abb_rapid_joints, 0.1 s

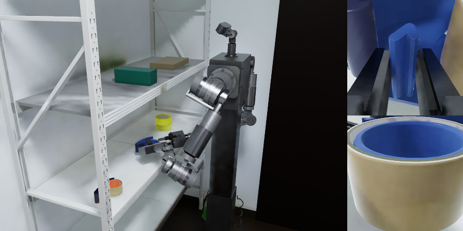R joints 88 -98 -119 -75 2 -4 -10, 399 55 75, 85 50 -14, 50 -86 0, 80. L joints 66 59 -10 -95 45 31 -89, 463 146 61, 74 -54 -41, -59 -81 1, 11. Camera -332 1656 900, 35 -87 -34, -93 -37 0
T_ROB_R: MoveAbsJ [88.3,-98.2,-119.2,-75.3,1.5,-3.8,-9.9], vmax, fine, tool0;
T_ROB_R: g_MoveTo 80.0;
T_ROB_L: MoveAbsJ [65.9,58.6,-9.7,-94.7,44.8,30.7,-88.6], vmax, fine, tool0;
T_ROB_L: g_MoveTo 11.4;

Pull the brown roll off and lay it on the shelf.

T_ROB_R: MoveAbsJ [88.9,-98.8,-118.7,-73.7,1.2,-4.8,-10.0], vmax, fine, tool0;
T_ROB_L: g_MoveTo 0.0;
